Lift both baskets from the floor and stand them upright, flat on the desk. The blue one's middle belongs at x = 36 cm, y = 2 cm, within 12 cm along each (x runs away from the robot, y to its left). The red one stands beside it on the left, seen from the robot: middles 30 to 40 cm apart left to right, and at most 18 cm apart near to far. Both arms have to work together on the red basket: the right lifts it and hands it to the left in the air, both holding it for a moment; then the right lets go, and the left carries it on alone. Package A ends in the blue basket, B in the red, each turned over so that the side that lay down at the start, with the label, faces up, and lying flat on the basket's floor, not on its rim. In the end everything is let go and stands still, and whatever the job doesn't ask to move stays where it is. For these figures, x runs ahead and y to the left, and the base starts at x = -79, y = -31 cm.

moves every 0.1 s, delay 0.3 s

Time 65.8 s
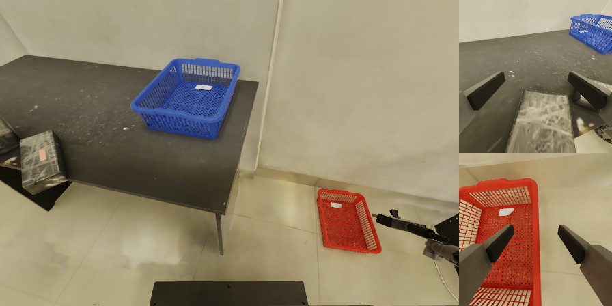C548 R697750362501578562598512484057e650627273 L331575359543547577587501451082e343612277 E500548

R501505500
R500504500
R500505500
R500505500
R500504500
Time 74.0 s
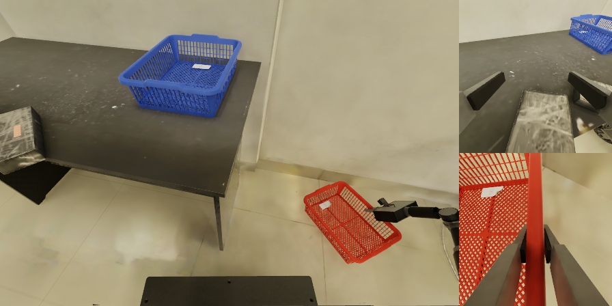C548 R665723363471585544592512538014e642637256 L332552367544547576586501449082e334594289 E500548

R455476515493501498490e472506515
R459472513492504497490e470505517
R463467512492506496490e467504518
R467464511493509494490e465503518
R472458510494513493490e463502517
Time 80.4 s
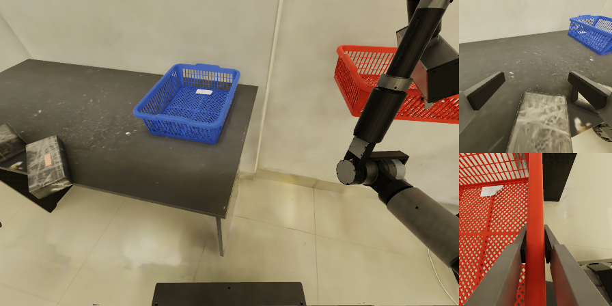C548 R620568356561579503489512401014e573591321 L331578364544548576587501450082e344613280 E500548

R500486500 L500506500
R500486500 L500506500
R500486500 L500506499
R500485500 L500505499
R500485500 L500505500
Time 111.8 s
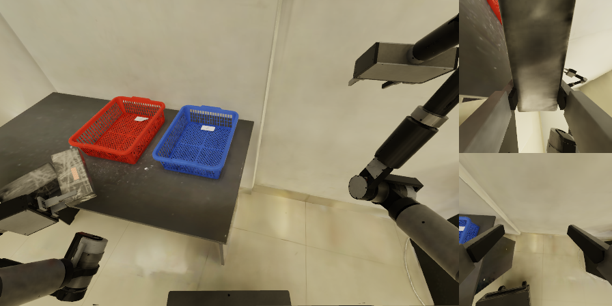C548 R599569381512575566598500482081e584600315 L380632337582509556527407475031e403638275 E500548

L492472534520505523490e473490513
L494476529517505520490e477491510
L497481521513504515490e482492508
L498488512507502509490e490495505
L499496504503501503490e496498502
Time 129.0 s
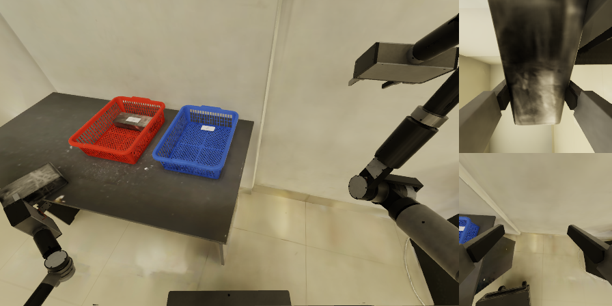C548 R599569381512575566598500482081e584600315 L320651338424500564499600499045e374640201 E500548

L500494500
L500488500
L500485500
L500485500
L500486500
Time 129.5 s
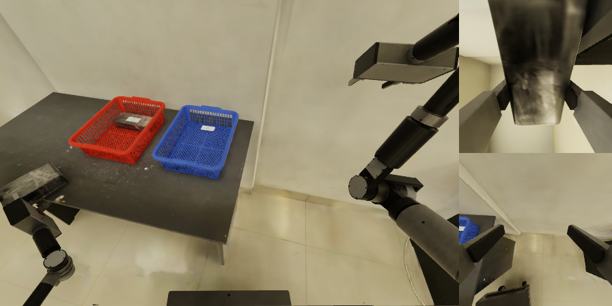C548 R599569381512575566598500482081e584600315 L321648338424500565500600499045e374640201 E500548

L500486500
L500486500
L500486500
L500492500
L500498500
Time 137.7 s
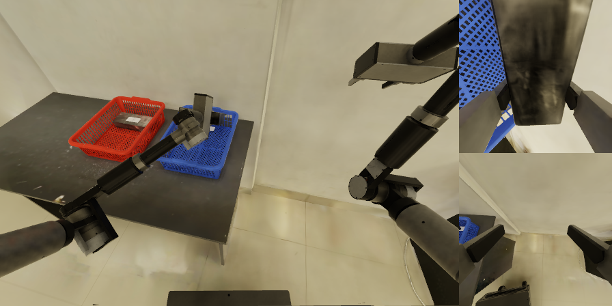C548 R599569381512575566598500482081e584600315 L483626416518561577515421559045e404615308 E500548

L500511500
L500514499
L499514500
L500514500
L500514500e504507493
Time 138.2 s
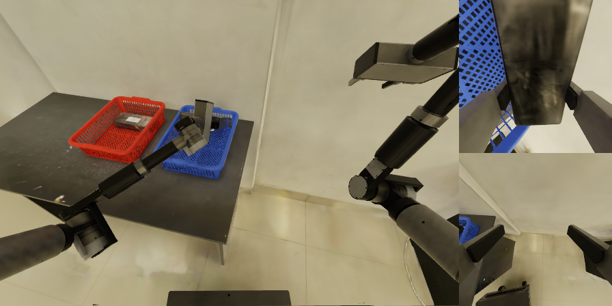C548 R599569381512575566598500482081e584600315 L483632416518561577515421559045e404617306 E500548

L500508499e505505494
L500505499
L500505500
L501500503499500500528
L501495506499500500528
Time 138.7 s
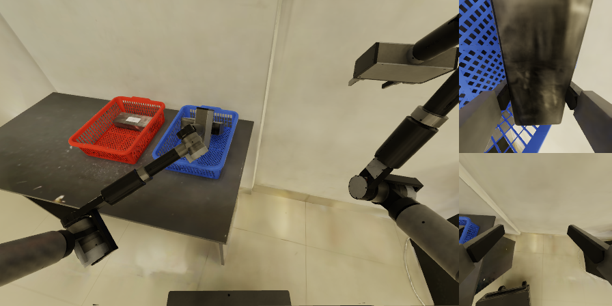C548 R599569381512575566598500482081e584600315 L482638415517561577515421560045e404620303 E500548

L500498500497499501517
L499505493494499501500
L499506491493500501500
L498506490493500502500
L498505491493500502500
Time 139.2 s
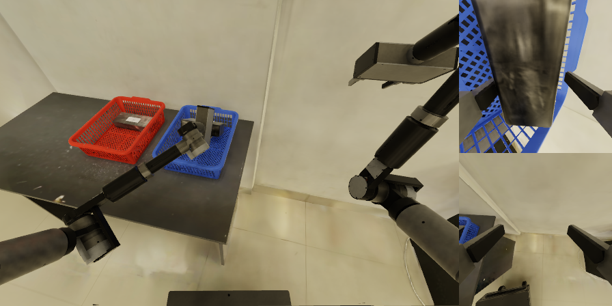C548 R599569381512575566598500482081e584600315 L483639415516565574516424563072e406618305 E500548

L498505491492500501500
L499505491493500501500
L499506490493500502500
L498506490493500502500e498491507
L498505491493500501500e497491508
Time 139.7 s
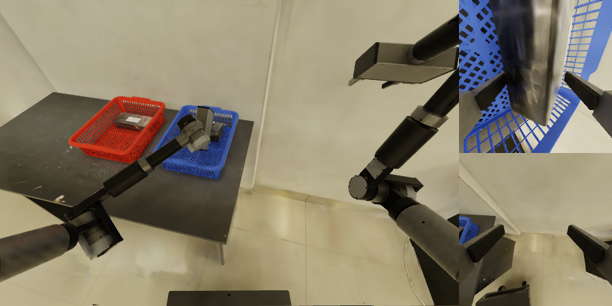C548 R599569381512575566598500482081e584600315 L481643410514576564518435574072e407616307 E500548

L498497495496500501500
L500487500
L501485501
L501485500
L500486500
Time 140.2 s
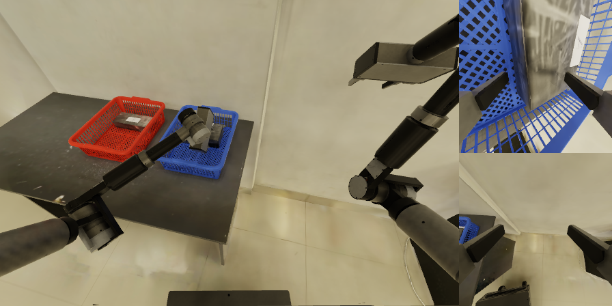C548 R599569381512575566598500482081e584600315 L480643406512582556519443580072e408612310 E500548

L500486500
L500485500e496490507
L501485501e495489508
L500485501500500500510
L500486500500500500510
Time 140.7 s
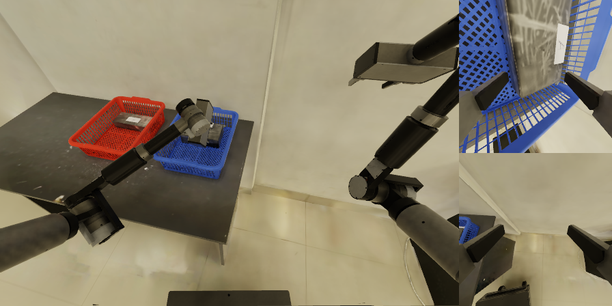C548 R599569381512575566598500482081e584600315 L480635406512582556519443580072e408609312 E500548

L500486500
L500485500
L501485500
L501485501
L501486501
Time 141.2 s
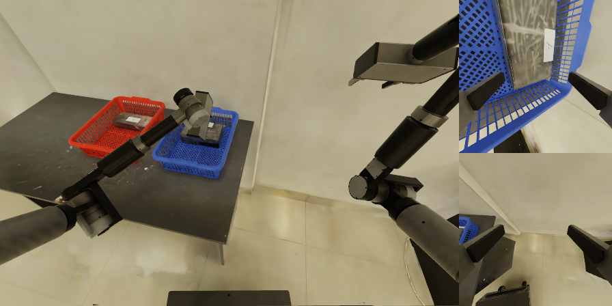C548 R599569381512575566598500482081e584600315 L480628406512582556519443580082e407605315 E500548

L500486500e496489507
L500491500e495492505
L499497501
hold
hold
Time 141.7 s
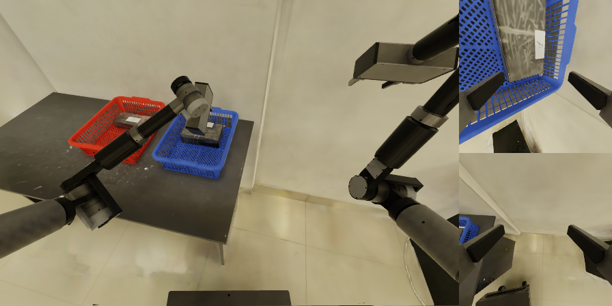C548 R599569381512575566598500482081e584600315 L480621407512582556519442579082e408601318 E500548

L497490498e499497501
L489464494e499490505
L481439490e500482509
L477428485e500478511
L478435483e500479510
L485457488e500486506
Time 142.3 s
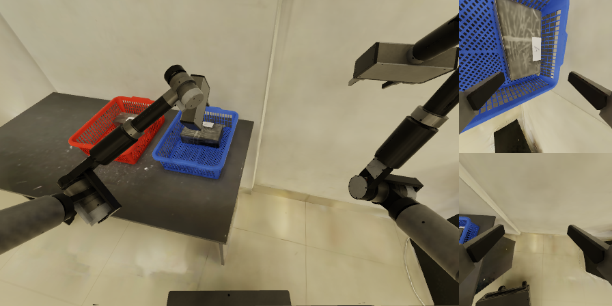C548 R599569381512575566598500482081e584600315 L475607403511582556520443580082e407597319 E500548

L495482496e500494502
L499496500
hold
hold
hold
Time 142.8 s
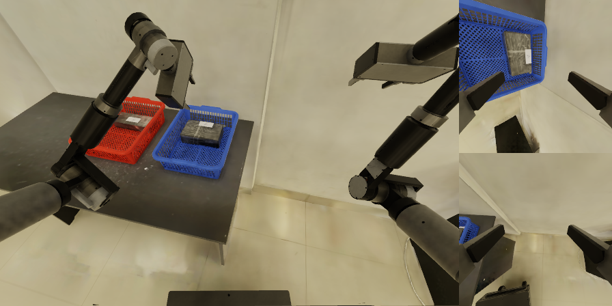C548 R599569381512575566598500482081e584600315 L468588399512582556519442580082e407590323 E500548

hold
hold
hold
hold
hold
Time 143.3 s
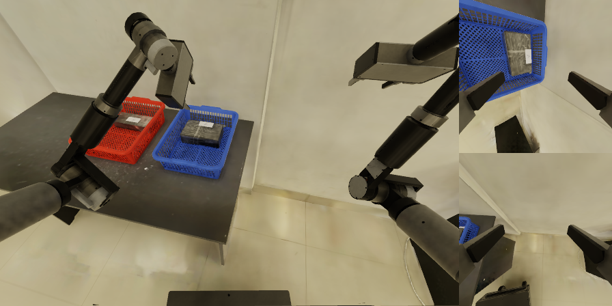C548 R599569381512575566598500482081e584600315 L468588399512582556519442580082e407590323 E500548

hold
hold
hold
hold
hold
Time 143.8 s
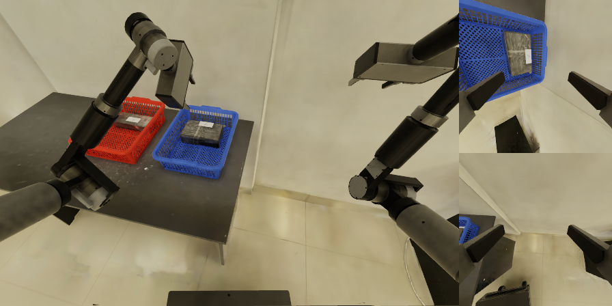C548 R599569381512575566598500482081e584600315 L468588399512582556519442580082e407590323 E500548

done
